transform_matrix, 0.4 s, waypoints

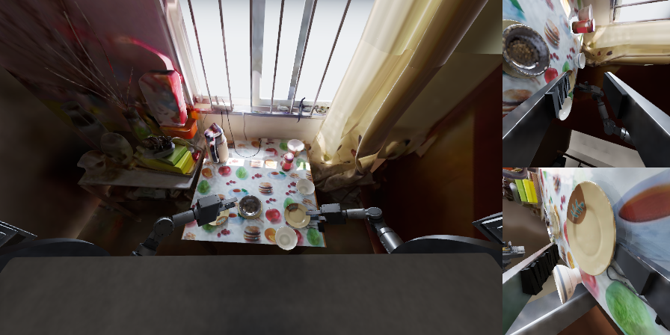R 404 -331 49, 15 83 -53, -10 -52 -85, 64. L 403 81 233, 44 -84 -30, 14 -27 95, 40. Base. Camera 62 2 976, 59 -1 -81, -1 -100 0
right matrix: 0.983 -0.098 0.155 0.404 -0.183 -0.521 0.834 -0.331 -0.001 -0.848 -0.530 0.049; gripper: 0.064
left matrix: 0.886 0.141 0.441 0.403 0.463 -0.270 -0.844 0.081 0.000 0.952 -0.305 0.233; gripper: 0.040
base: 0.000 0.000 0.000

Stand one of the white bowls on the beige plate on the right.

right matrix: 0.983 -0.097 0.154 0.400 -0.182 -0.516 0.837 -0.353 -0.001 -0.851 -0.525 0.066; gripper: 0.036
left matrix: 0.887 0.140 0.440 0.403 0.462 -0.270 -0.845 0.081 0.001 0.953 -0.304 0.233
base: 0.000 0.000 0.001
